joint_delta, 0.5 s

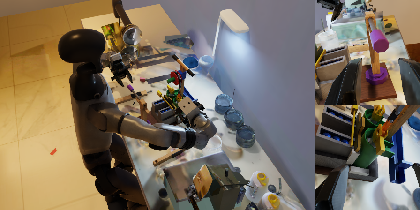R joints -89 -63 113 35 82 -53 66, 314 -95 159, 3 90 -44, 88 18 43, 59. L joints 21 82 -15 -10 -67 -49 -69, 144 129 141, 11 -99 -1, -99 -11 -13, 32. Camera -43 -771 1028, 22 63 -75, 94 -33 0

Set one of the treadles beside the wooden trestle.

R500500500500500500500501 L392522513563625490452501
